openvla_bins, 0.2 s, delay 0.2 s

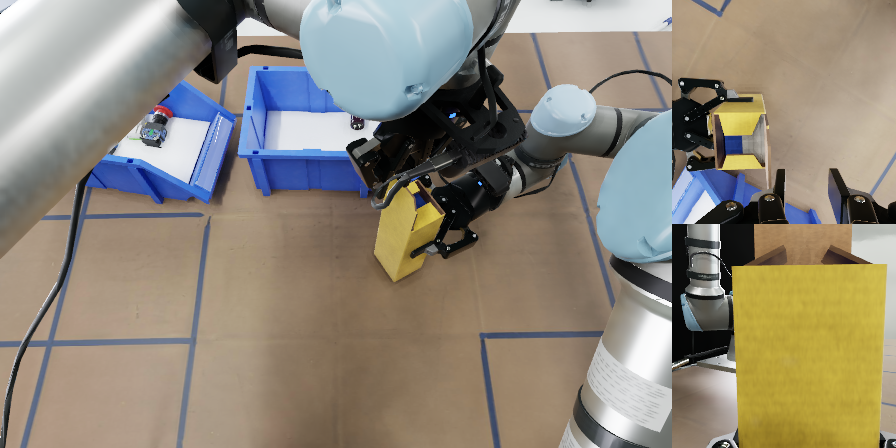R 104 18 714, -86 46 -24, -52 -77 38, 68. L 64 -49 524, -12 50 86, -85 39 -34, 33. Camera 771, 0 -44 -90

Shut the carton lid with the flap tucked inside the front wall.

128 128 128 128 128 128 144 128 129 131 128 128 128 98
